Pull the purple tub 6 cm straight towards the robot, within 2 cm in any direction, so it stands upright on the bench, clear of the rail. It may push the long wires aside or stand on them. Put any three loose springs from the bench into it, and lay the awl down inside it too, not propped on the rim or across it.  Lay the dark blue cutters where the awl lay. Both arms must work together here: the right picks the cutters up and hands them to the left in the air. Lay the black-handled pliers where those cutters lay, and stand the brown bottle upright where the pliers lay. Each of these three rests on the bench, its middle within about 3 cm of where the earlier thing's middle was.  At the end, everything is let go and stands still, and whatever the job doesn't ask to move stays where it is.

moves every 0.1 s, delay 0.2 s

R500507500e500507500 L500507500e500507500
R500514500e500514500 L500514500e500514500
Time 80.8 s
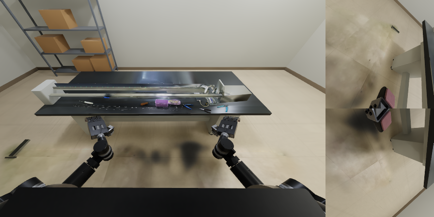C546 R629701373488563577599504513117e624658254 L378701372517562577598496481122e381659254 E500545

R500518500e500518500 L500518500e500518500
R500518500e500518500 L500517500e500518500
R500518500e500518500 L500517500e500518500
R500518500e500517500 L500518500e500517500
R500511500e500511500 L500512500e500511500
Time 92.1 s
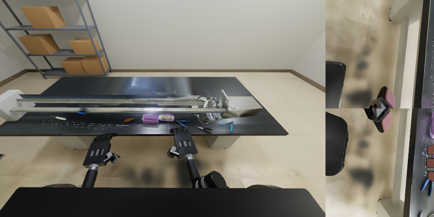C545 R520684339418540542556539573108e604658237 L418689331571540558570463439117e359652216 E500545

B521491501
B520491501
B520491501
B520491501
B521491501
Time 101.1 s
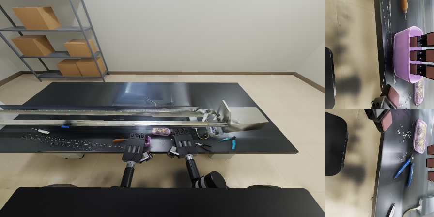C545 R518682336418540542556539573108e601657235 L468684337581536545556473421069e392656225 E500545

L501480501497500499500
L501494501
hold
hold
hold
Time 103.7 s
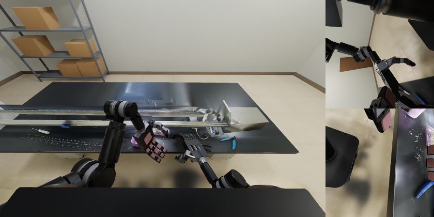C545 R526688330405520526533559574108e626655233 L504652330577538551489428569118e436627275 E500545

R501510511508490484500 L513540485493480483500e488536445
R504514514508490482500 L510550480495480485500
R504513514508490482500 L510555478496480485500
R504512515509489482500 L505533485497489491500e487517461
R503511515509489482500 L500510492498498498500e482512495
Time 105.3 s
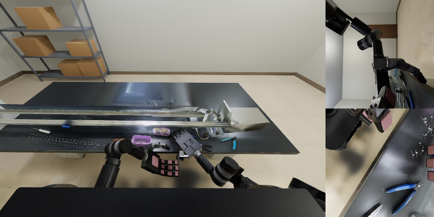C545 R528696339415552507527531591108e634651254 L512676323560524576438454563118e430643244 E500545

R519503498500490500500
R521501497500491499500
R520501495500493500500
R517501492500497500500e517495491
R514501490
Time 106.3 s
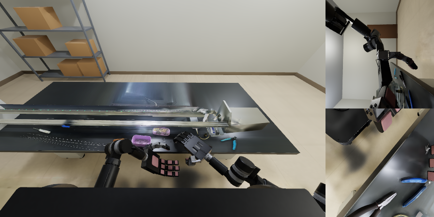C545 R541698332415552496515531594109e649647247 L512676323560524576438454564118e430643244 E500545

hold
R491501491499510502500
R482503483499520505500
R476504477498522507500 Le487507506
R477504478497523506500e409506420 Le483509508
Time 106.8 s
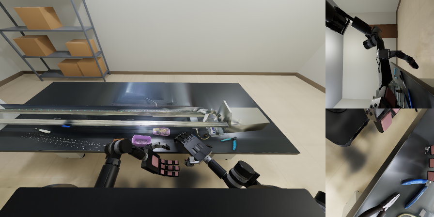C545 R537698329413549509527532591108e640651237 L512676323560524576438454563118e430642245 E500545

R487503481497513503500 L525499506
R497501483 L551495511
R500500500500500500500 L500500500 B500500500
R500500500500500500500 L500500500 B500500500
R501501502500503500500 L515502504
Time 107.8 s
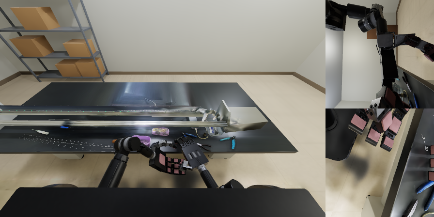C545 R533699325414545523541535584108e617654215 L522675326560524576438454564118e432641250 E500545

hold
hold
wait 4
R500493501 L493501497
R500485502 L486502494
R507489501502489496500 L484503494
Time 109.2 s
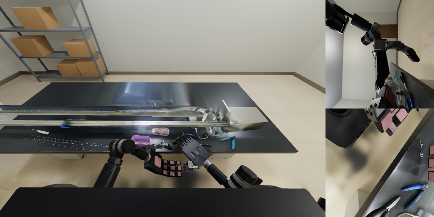C545 R538694325418556494513528595108e647648243 L516676323559525577437455563118e424646248 E500545

R509499510503486494500 Le488505507
R504506506501498498500 Le485506509
R500509500e496508489
R500509499e496508488
R505505497
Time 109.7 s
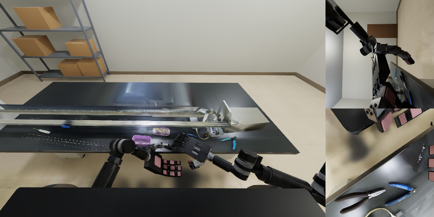C545 R542695328426564480494524597108e661635265 L516676323560524576437455563118e421647250 E500545

R510502495 Le486505509
R512501496500499500500 Le485505510
R512500497
R512500498
R512500497500499500500
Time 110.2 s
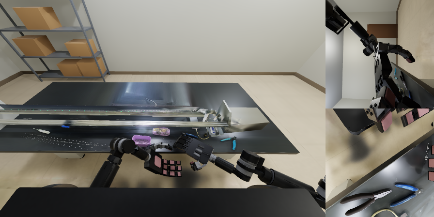C545 R546697326426564479494525597108e663636261 L516676323560524577437455563118e418648252 E500545

R505491499
R497483502 Le489503508
R487491500500511504500 Le488503508
R480502498499523507500
R475507493496526509500
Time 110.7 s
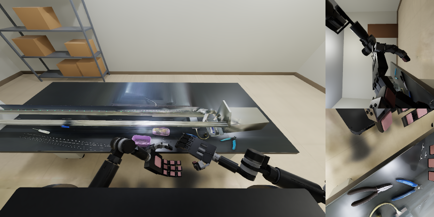C545 R547693326425563481496524597108e662635258 L516676323559524577437455563118e416648254 E500545

R472506495496526509500e404539405
R470505498497527509500e382521406
R469505499496528511500 Le491502507
R480502498497515505500 Le492502506
R493503496497504502500
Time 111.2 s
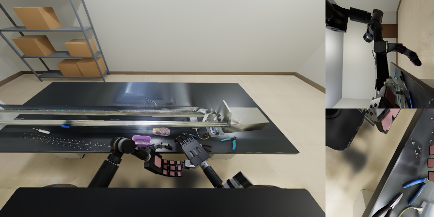C545 R532694327417550524542529586108e619654215 L516676323559525577437455563117e415648255 E500545

Re497499498
hold
hold
hold
hold
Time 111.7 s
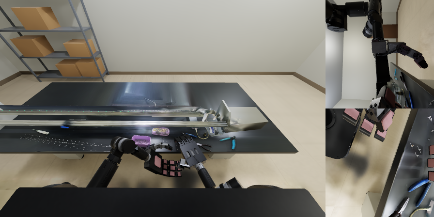C545 R531695326417549526545532583108e601651205 L516676323560524576437455563118e414649256 E500545

hold
R501500495499507499500
R503500491498514499500
R501501487497516500500
R501501487497516500500
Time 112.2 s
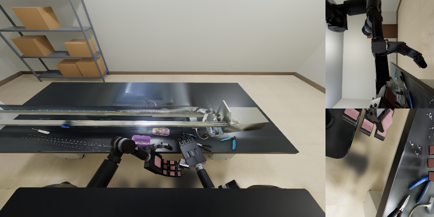C545 R532695326419550532551531580108e591647201 L516676323559524577437455563118e413649256 E500545

R499507491497510501500
R498513496498504502500
R497508495e504503499
R494503490e504500494
R494502489
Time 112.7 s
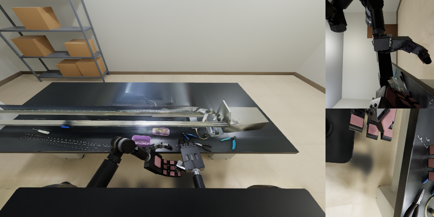C545 R532697321427552544565533569109e558627192 L516676323560524577437455563118e413649256 E500545

R494501490
R494501490
R494501490e504499494
R498492497e509504493
R502483503
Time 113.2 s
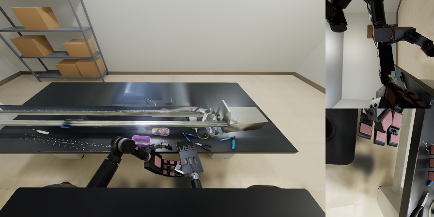C545 R529698316427552544565533569108e562628190 L516676323560524577437455563118e413649256 E500545

R504490511501492501500
R504501517502485503500
R508504521503483501500
R508504522503483500500
R506502514503491499500
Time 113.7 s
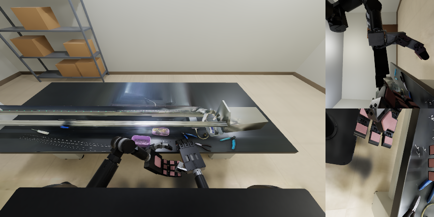C545 R530695322418547531550536579108e582641194 L516676323560524577437455563118e413649256 E500545

R504501506
hold
hold
hold
R516499492500498497500
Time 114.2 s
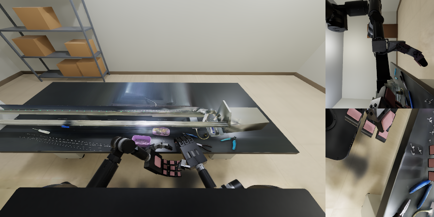C545 R531695325416547525544533583108e602650203 L516676323560524577437455563118e413649256 E500545

R531499485500496493500
R536499483501495491500
R537499482501495491500
R521506489500497495500
R506512497
R497507498
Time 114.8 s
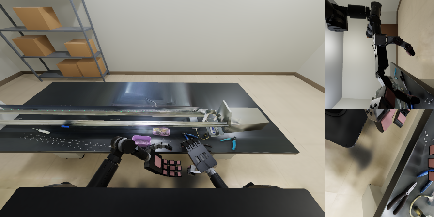C545 R546695318420557520542528587108e620650202 L516676323560525577437455563118e413649256 E500545

R492502496
R490501496
R491501496
R495500497
hold
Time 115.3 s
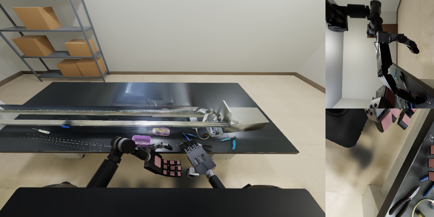C545 R543697316421558520542527587108e618650201 L516676323560525577437455563118e413649256 E500545

hold
hold
R486494512500503504500
R473488524499505509500 L499500500
R471497523499504511500
R474510519499504511500
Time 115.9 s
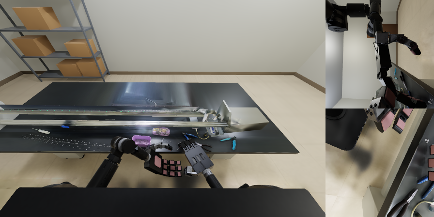C545 R539696319419554522543530585108e612650201 L516676323560524577437455563118e413649256 E500545

R485512510498502506500
R497507502 Le494501505
R502504494 L516497506e505495514
R503502488 L532495513
R504501486 L522495507
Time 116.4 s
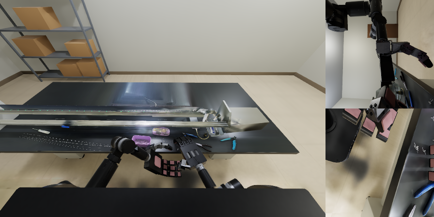C545 R530699325414545524542536583108e601651204 L517676323559525577437455563118e413648257 E500545

R504501487 L505498501
R504501487 L508500514
R504501487 L515500527e506485531
R502501492 L516499522e505487528
R501501498 L513500513
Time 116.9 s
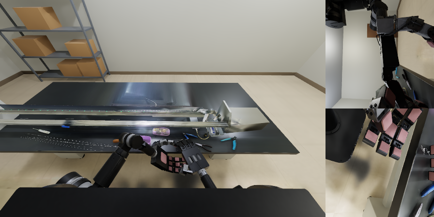C545 R532699319414545524542536583109e602649198 L526675330560525576437455563118e419644264 E500545

L507499505
L502499502
hold
hold
hold
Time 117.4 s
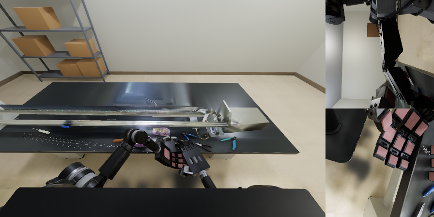C545 R533699318414545524542536583108e602648197 L530675335560524576437455564118e421640271 E500545

L500499501
L501498502501500501500
L501499503
L501499502
L500500501
L500500502e493500508
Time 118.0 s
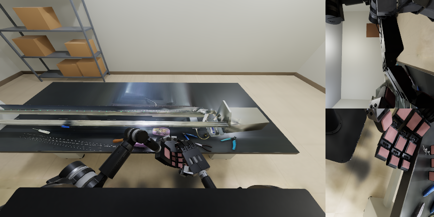C545 R533699318414545524542536583108e602648197 L530674335560524576438454563118e421639272 E500545

Le493500508
hold
hold
hold
R503501492
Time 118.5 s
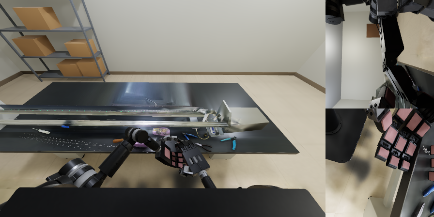C545 R533699318414545524542536583108e602647194 L531674335560524576438454563118e420639274 E500545

R506501485
R509501470
R511501459e497476459
R510495464e499477464
R508488473
R522484490
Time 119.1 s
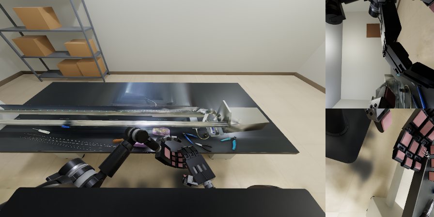C545 R536698304414545524542536583108e603641184 L531674335560524576438454563118e420639274 E500545

R537482503
R524489504
R506498501
hold
hold
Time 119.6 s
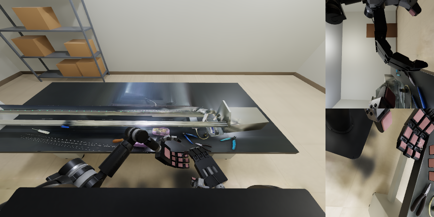C545 R547692301414545524542536583108e615638180 L531674336560524576438454563118e420640274 E500545

R520499500e515496497 L499500496
R540498499e534493497 L499500493502500499500
R527497516503506497477 L498500487505500499500
R505496533505511496477 L497499482506500500500
R497497522503508499500 L498499489503500500500
R499499505 L499501498e495501502
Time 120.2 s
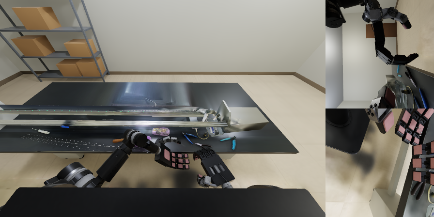C545 R557690308418546533550532581086e616638179 L530673331560519578437450560118e418642270 E500545

Re506501501 L500500500e496500504
Re507502502
hold
hold
hold
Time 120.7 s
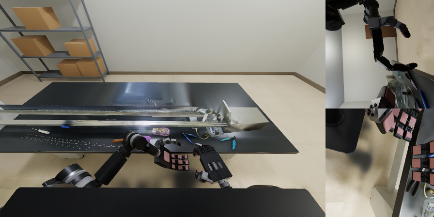C545 R556690309418546535552532580085e608638179 L530674330560519578437450560118e416644269 E500545

hold
hold
hold
hold
hold
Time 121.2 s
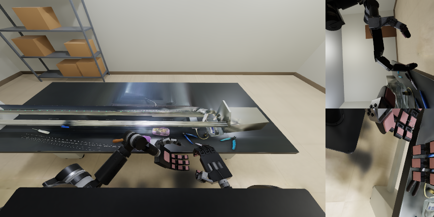C545 R557690309418546535552531580085e607638180 L530674330560519578437450560118e416644269 E500545

R499497517502505499500 L494484499501501498500
R498495533504510497500 L489468498502501496500
R496493539505513498500 L485464499502501496500
R496493539505514498500 L483465499502502495500
R496494538505513498500 L476471505501504496500
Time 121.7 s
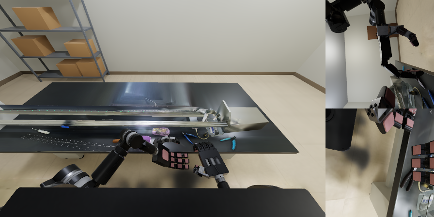C545 R556688321425547547562524574085e590637185 L526663329562514577436452560118e412644270 E500545

R495494539505513499500 L470477509500506498500
R496494539505513499500 L467485515501507499500
R495494539505513498500 L466493517501507500500
R495494539505513498500 L464496518500507501500
R495494539505512499500 L465496518500507500500
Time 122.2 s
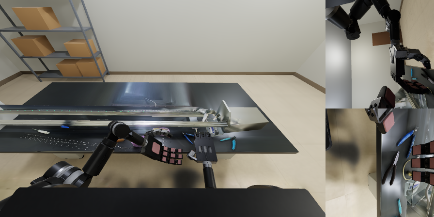C545 R555685341443546568580513558085e560632201 L510652334571511569442453567117e402643277 E500545

R496496523503507500500 L465497518500507500500
R497498507 L465497517500507501500
R500500500e510508500 L464496518500507501500
Re513510500 L464496518500507500500
L465497518500507500500
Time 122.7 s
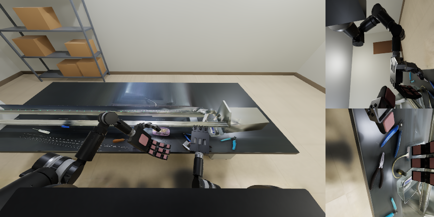C545 R554684351452543576586510549085e559636213 L491650342581511558453453575117e391637288 E500545

L465497518500507500500
L465496518500508500500
Re512508500 L466496518500508501500
Re513509501 L472496515501510503500
L479496512502514505500
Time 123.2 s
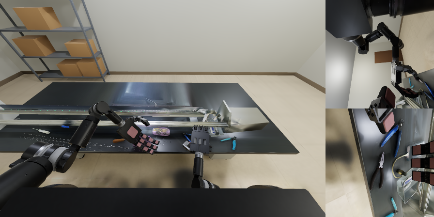C545 R554684351452543576587510549085e562638213 L472649351589511544466452581117e385626300 E500545

L489496508504518508500
L498496503506521510500
Re511508501 L503497501507522510500
Re512508501 L504497501507521510500
L504499498509520510500
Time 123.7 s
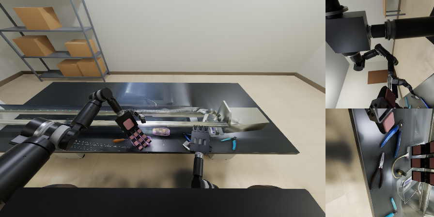C545 R554684351452543576586510549085e564640213 L466648353597521515499444583118e391608314 E500545

L504499495511519509500
L503501493512520509500
L502503494512521509500
Re511507502 L501506491513520508500
Re512508502 L501507488514519507500
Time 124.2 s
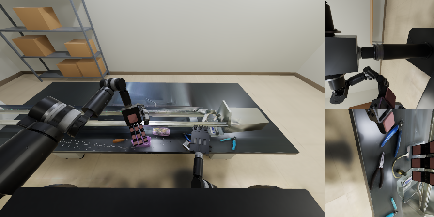C545 R554684351451543576586510550085e567642213 L467648351591539483540433562118e406592319 E500545

L499514483515519504500
L499518478516519502500
L497521476518514501500
L497523476520508500500
L496525476521504499500e473546478
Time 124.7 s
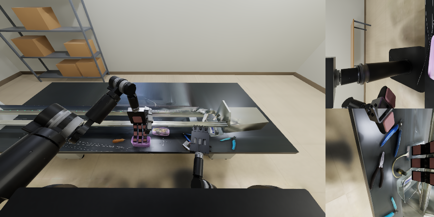C545 R554684351451543576586510550085e569643214 L468654342578554468562425522118e404602315 E500545

Re510506503 L496526476521502498500e475544474
Re511507503 L497527477523501498500
L496528477527501499500
L497528479528501498500
L498528481528501498500
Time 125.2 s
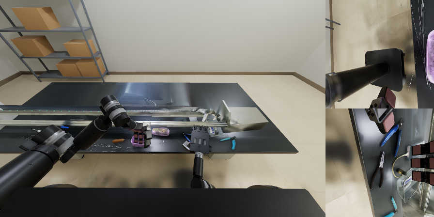C545 R554683351451543576586510550085e572645215 L466668330578562490561422485118e389624303 E500545

L497530482529501499500
L498531484529501499500e485543441
Re508505503 L498532487528501499500e486544431
Re509505503 L499535488528500498500
L498536495528502505500
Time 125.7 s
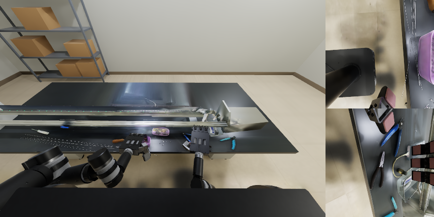C545 R554684351452543576586510549085e572645215 L466685323580553527557443441118e380645275 E500545

L496539497526502511500e514526396
L498521496513501507500e513511434
L498504491
L500459498493499494500
Re508504503 L501426496485499489500e506500486
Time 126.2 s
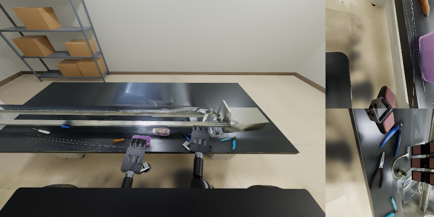C545 R554684351451543576586510550085e574646216 L465696322577548542559471425118e379657239 E500545

Re509505503 L477444502494499492460e486499482
L452474508503499497460
L445496520508501502500
L446504532513501503494
L446508534513501504495e455487492
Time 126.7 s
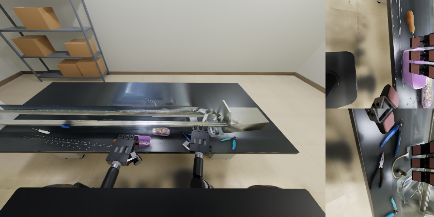C545 R554684351451543576586509550085e576647216 L450674326581542540556462426078e367655235 E500545

L446508534513501505500e460486490
L446508532513500504500
Re507504503 L446507533513501504500
Re508504503 L446508534513501505500
L446507535513501505500
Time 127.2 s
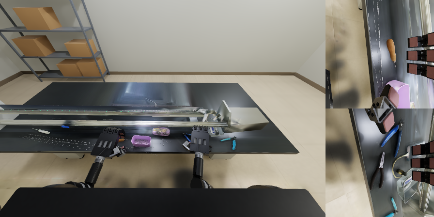C545 R554684351452543576586510549085e576648217 L422678344580535548556485418072e346648234 E500545

L469504520507501504500e493496500
L492501505e503502493
hold
hold
hold
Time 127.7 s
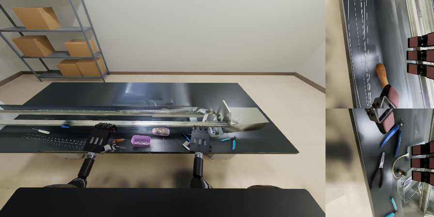C545 R554684351451543576586510550085e578648217 L408679353579533551555497417072e339645235 E500545

hold
hold
L496516508500498500486
L492531517500497500486
L495529513
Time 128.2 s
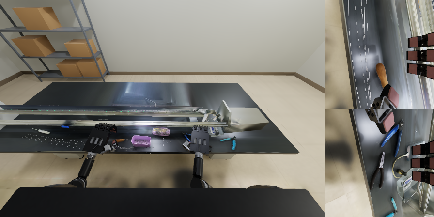C545 R554684351451543576586510550085e578648217 L407682354579533552556496417056e341646235 E500545

L498522507e519509497
L500520504e520510493
L499521501
L500510501500500500487
L500501500500500500487
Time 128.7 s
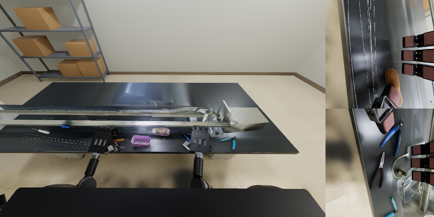C545 R554684351451543576586510550085e578648217 L406694358578533553557497418058e348649237 E500545

L500500500500500500491e509504491
L500500500500500500488e510504490
L499501499500499500492
L500500500500500500491
hold
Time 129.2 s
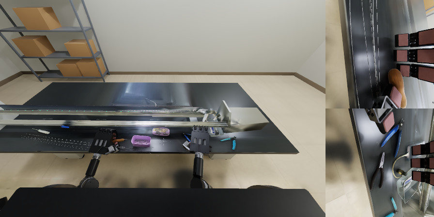C545 R554684351451543576586510550085e578649217 L406696358578533553557497418024e351650235 E500545

hold
hold
hold
hold
hold
